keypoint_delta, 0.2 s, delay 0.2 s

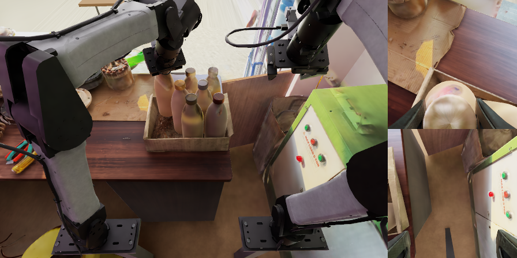R 225 291 402, 11 91 41, 99 -7 -10, 73. L -104 341 515, -27 77 58, 91 1 42, 42. Camera 568, -1 78 62, 100 2 0

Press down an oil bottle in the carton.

R500500500496501500505500499 L494527490461497485539498520
